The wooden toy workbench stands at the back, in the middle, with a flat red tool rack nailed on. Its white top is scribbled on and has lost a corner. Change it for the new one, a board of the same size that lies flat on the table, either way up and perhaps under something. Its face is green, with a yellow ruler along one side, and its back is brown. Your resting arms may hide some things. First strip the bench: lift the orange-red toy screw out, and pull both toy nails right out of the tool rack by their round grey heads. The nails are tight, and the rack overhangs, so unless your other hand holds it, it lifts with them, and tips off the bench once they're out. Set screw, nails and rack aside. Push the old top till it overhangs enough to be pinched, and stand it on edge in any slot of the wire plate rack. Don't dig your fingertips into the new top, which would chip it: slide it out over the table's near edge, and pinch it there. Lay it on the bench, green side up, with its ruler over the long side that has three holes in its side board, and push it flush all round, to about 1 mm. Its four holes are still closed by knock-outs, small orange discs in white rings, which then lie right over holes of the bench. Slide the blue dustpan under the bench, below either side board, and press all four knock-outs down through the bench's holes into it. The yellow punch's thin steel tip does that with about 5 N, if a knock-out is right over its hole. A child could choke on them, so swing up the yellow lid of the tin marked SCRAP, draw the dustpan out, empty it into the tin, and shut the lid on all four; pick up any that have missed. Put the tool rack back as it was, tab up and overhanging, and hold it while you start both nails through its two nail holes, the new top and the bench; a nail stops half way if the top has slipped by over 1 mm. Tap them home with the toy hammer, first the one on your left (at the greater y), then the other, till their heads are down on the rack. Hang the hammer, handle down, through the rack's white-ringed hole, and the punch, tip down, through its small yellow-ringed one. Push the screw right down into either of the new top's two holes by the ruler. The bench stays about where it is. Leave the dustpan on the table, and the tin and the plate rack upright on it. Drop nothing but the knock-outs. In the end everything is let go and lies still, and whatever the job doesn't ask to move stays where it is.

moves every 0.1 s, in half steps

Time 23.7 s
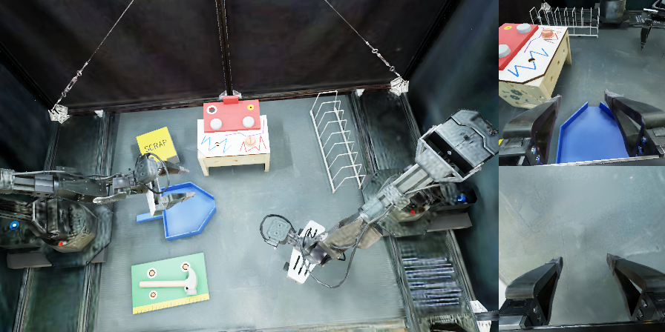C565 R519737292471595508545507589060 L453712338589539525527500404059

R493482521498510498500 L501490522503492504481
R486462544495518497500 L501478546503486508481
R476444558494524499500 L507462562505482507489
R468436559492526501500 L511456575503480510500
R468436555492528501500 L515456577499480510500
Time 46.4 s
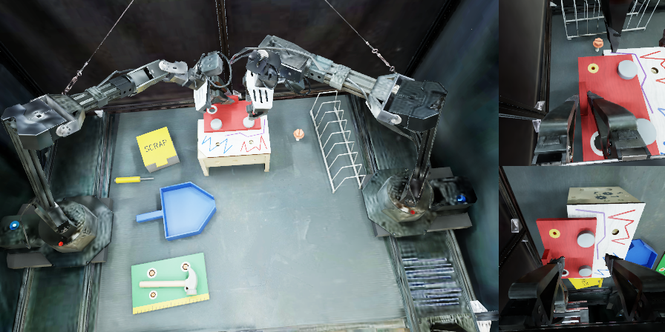C565 R492698384484599498508499400055 L480708402578562505506501400010

R484496490
R488494490
R490492489
R491490491
R490490489
R490490489
R492490489
R490490489
R490490489
R490490489
R490490489
R490490489
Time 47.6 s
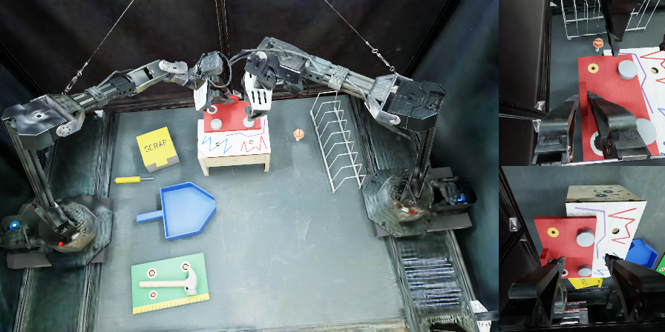C565 R491699384484599498508499400055 L480708402578562505506501400010

R493490493
R495490497
R498494500
R498494500
R498494500
R498494500
R498494500
R500494500
R498494500
R498494500
R500496500
R500496500
R500496500
R500496500
R500516500502500502500
R500532500
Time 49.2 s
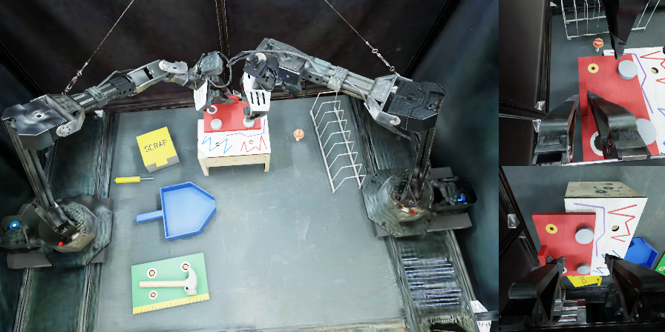C565 R490699383483598498509500400055 L480708402578562505506501400010

R504542497
R506538497
R506534499
R506530497
R506526499502500498500
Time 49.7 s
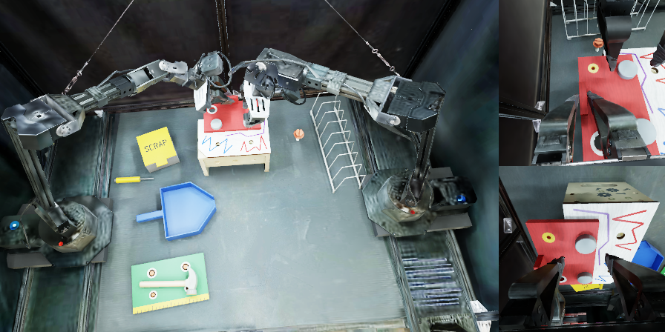C565 R489706384481598500508501400055 L480708402578562505506501400010

R506524497
R506518497
R506518497
R506520497
R506524497
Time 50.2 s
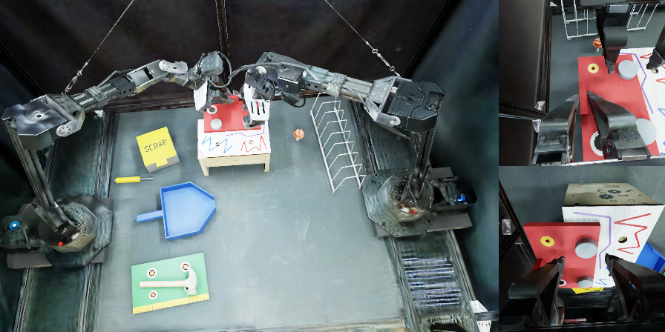C565 R489708384481598500508502400055 L480708402578562505506501400010

R506522497
R506518497
R506516497
R508514499
R506512497
R506512497
R506512497
R506512497
R506512497
R506512497
R506512497
R506512497
R506510499
R506512497
R506510497
R506510497
R506510499
R506510499
R506510497
R508512499
R506510497
R506510497
R506510497
R506510499
R506510499
R506510499
R508514499
R510514499
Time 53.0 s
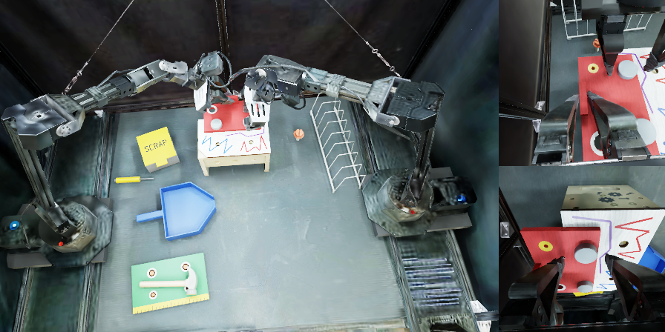C565 R490710383482598500508502400055 L480708402578562505506501400010

R508512499
R504506497
hold
hold
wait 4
R502500502500500500460
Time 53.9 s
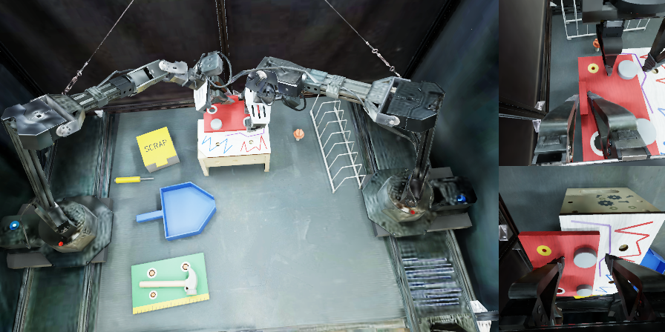C565 R490712383483598500508502400048 L480708402578562505506501400010

R502500500500500500460
R502500498500500500460
R500500502500500500468
R500500502500500500470
R500500502500500500470
R500500502500500500470
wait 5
R500484502
R500466502
